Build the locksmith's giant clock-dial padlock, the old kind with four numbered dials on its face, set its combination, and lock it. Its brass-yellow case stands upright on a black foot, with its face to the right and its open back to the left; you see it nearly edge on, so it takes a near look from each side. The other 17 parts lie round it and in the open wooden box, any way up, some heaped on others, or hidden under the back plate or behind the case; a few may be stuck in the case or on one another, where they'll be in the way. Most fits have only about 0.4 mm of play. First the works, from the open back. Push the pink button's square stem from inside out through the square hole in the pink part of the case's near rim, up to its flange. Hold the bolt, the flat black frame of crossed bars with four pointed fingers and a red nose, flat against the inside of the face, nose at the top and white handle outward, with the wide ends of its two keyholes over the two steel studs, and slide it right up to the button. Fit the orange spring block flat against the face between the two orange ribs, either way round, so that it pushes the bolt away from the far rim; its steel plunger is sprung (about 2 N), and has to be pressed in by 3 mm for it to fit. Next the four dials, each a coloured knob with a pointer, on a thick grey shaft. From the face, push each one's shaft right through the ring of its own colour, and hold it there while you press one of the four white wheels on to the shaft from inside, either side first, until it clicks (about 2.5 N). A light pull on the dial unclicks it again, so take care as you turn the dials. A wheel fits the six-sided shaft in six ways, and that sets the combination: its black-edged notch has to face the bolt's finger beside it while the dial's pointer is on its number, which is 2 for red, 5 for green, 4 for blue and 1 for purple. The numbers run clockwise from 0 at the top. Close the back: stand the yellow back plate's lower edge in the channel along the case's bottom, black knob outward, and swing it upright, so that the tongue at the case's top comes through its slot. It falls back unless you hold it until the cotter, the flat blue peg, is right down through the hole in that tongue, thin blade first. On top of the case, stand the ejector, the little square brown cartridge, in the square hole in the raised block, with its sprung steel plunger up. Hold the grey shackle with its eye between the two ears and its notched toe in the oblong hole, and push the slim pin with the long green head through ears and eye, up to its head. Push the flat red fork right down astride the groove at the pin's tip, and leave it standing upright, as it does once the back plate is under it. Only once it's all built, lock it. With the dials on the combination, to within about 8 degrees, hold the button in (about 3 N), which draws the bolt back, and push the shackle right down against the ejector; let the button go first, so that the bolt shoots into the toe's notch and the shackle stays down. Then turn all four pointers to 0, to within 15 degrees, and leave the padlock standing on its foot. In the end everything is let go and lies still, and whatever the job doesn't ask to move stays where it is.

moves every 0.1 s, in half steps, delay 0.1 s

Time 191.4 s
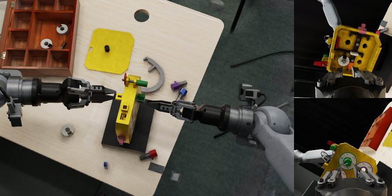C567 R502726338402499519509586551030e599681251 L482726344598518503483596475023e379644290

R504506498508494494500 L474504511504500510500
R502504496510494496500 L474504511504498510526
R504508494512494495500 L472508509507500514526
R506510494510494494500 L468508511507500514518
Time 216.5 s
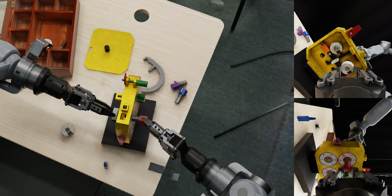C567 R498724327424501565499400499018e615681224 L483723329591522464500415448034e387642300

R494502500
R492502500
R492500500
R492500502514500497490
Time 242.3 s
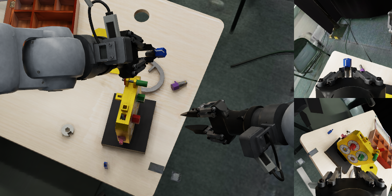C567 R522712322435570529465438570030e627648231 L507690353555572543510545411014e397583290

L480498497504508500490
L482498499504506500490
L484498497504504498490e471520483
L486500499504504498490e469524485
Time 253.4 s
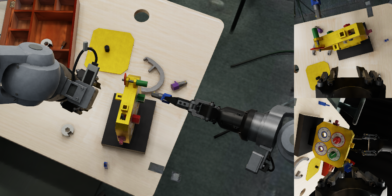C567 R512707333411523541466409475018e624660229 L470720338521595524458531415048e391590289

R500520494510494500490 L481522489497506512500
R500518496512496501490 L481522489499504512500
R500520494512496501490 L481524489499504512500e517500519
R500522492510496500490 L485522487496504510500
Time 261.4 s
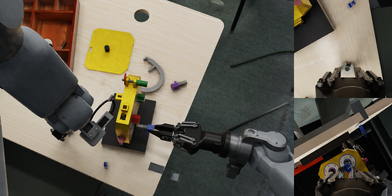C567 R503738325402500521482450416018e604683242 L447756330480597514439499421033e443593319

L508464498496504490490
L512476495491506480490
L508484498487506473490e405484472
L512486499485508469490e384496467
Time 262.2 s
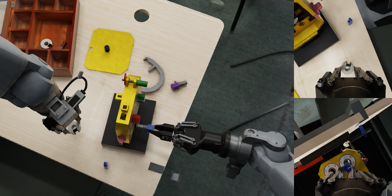C567 R503738325402500521482450416018e604683242 L453748329515599498432509427033e417589309

L520492509490500462490
L519490511492502462490
L518492507492500462490e408568458
L518494509494498462490e402584448
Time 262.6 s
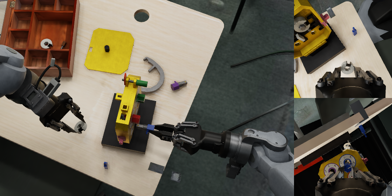C567 R503738325402500521482450416018e604683242 L458746328541591490434522428033e399598302

L524492509500496460490
L523490511502496460490
L522492505504496460490e429594439
L520494507508496462490e433600433
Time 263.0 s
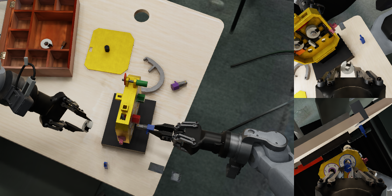C567 R503738325402500521482450416018e604683242 L463744329565575489443539428033e383613293

L524492505512496461490
L524490507516496463490
L520494501517496467490
L518498497517498469490
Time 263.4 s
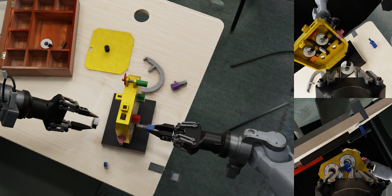C567 R503738325402500521482450416018e604683242 L469741331583555498458561432033e377627287

L520498497521500471490
L518500495523502471490
L516500495523502473490
L514502495523502477490
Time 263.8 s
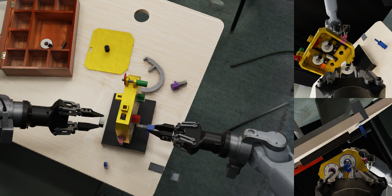C567 R503738325402500521482450416018e604683242 L474739331594535505474579444033e382631295

L508504496515502485490
L508504496513502487490
L512498501519504483490
L512500497517504485490
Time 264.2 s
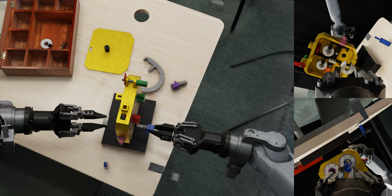C567 R503738325402500521482450416018e604683242 L476738330597521507484588456033e387637301

L510502500517504487490
L508500498517504487490
L510500500515504487490
L506502500512504489490e504532498
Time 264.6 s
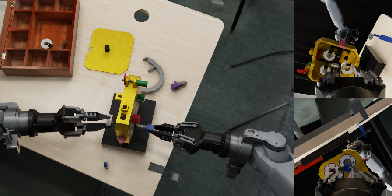C567 R503738325402500521482450416018e604683242 L479738330599510506492595468033e392643305

L508502500508502496490e491522488
L506498504
L508498500
L510498496
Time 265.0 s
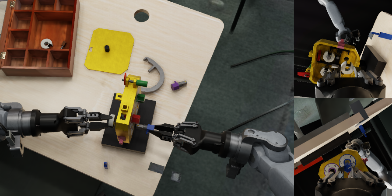C567 R503738325402500521482450416018e604683242 L480738330600507505494596473033e392646305

L510498496
L512498497500500498490e491510488
L512496499e489512486
L510496500502500498490
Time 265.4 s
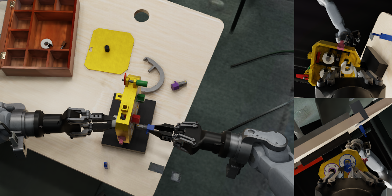C567 R503738325402500521482450416018e604683242 L482738330600507505494596473033e392647304

L508498498
L506500498
hold
hold
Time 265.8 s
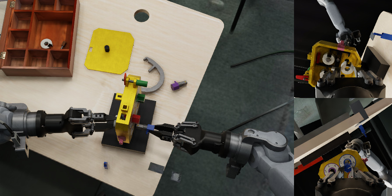C567 R503738325402500521482450416018e604683242 L483738330600507504495596474033e391648303

hold
R498500500502498502490
R494500500502496504490
R496500502
R502500504
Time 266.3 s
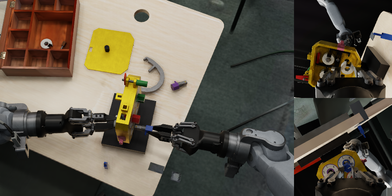C567 R502738324402498519485450415018e603683243 L483738330600507504495596474033e391648303

R504500504
R504498504
R502498504
R502498504
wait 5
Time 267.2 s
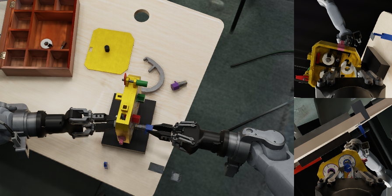C567 R503738325402498519485450415018e603684243 L483738330600507504495596474033e391648303

R498500500
R494500500
R492500500
R492500500
R492500500
R492500500
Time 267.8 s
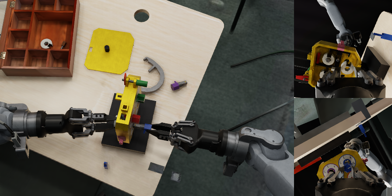C567 R501738325402498519484450415018e602684244 L483738330600507504495596474033e391648303

R492500500
R490500500
R486500501
R484500501
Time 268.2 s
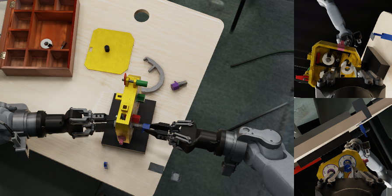C567 R500738326402498519484450415018e602684244 L483738330600507504495596474033e391648303

R486500501
R488500501
R490502498
R492502498
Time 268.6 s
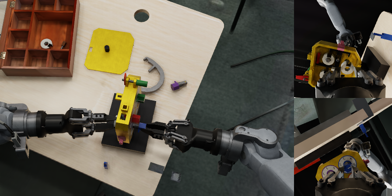C567 R498738326402498519484450415018e601684245 L483738330600507504495596474033e391648303

R492500500
R492502500514500497490
R490502500528500495490
R492502500530500493490
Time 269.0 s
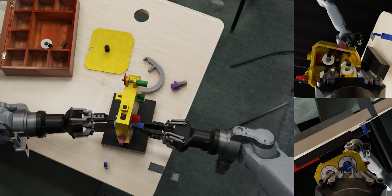C567 R496738326402498519484459410018e600685245 L483738330600507504495596474033e391648303

R494500500528500493490
R496500498528500495490
R496502498528500495490
R496502500526500495490
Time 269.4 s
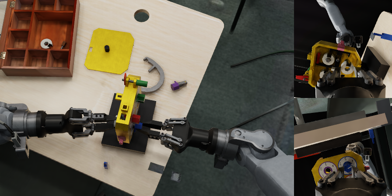C567 R496738326402498519482477404018e600685246 L483738330600507504495596474033e391648303

R496502500524500495490
R496502500526500495490e493518488
R496502500526498493490e491522482
R494502500514500497490
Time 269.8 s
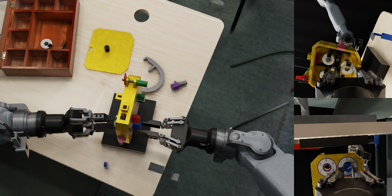C567 R495738327402499518482496402018e599686245 L483738330600506504495596474033e391648303

R494502500
R494502500
R494500500e491520484
R500500500
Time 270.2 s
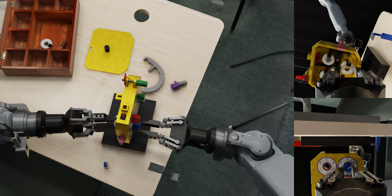C567 R495738327402499518482501402018e598688244 L483738330600506504495596474033e391648303

R500500500500500500490
hold
hold
hold
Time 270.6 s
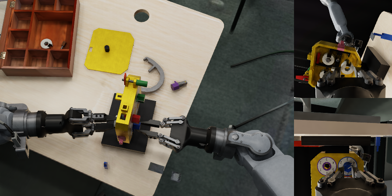C567 R495738327402499518482501402018e597690242 L483738330600506504495596474033e391648303

Re502492508
hold
R498500498498502500490e495514486
Re495518482
hold
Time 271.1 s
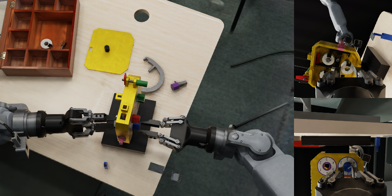C567 R495738327402500518482501402018e597690242 L483738330600506504495596474033e391648303

hold
hold
L502498498
L504498498
hold
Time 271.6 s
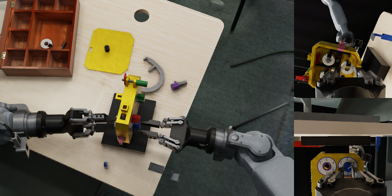C567 R495738327402499519481500402018e597691240 L484737329600506504495596474033e391648303

hold
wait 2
L502500502
L506500500
L508500500
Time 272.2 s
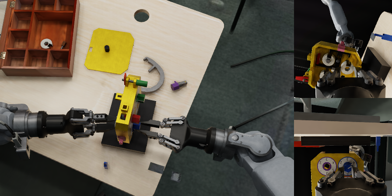C567 R495738327402499519481500402018e597691240 L484738329600506504495596474033e391648303

L508500498
L508500498
L508500498e492506490
L510500498e492506490
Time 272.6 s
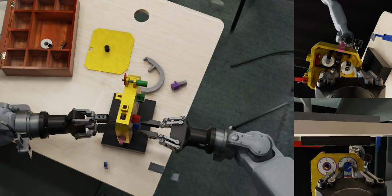C567 R495738327402499519481500402018e597691240 L486738329600507504495596474033e391648303

L510500500
L512500497
L510498498
L508498498
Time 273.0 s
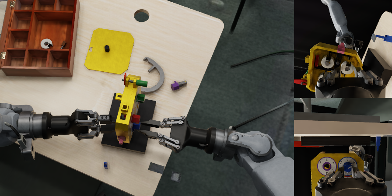C567 R495738327402499519481500402018e597691240 L487738329600507504495596474033e391648302

L508500498
L510500498
L510500498
L510498498e494504492
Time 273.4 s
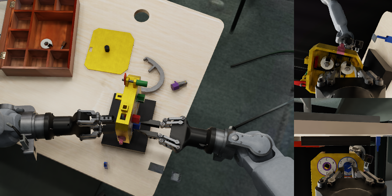C567 R495738327402499519481500402018e597691240 L489738328600507505495596474033e391649302

L508498498e492504490
L506498500
L506498498
L506498498
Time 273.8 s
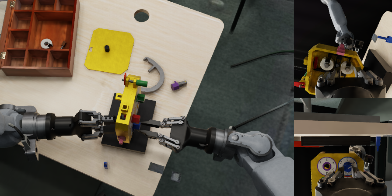C567 R495738327402499519481500402018e597691240 L489738328600507505495596474033e390649301

L500500500
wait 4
L500500500500500500514
L500500500500500500507
L500500500500500500505
hold
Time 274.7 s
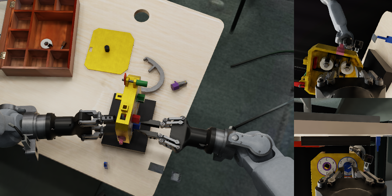C567 R494738327402499519481500402018e597691240 L489738328600507504494596474039e390649301

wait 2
L498498500
L494498502
L490498502
Re489516488 L488500503
Re487520485 L486504503
